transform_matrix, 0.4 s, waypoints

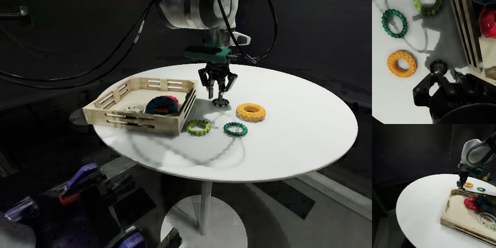R 645 78 23, 0 0 -100, -18 98 0, 34. Camera 167 -317 291, 55 64 -53, 75 -66 -2
matrix: -0.984 -0.176 0.000 0.645 -0.176 0.984 0.000 0.078 0.000 0.000 -1.000 0.023; gripper: 0.034

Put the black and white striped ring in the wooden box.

matrix: -0.985 -0.175 0.001 0.645 -0.175 0.985 0.003 0.079 -0.001 0.003 -1.000 0.010
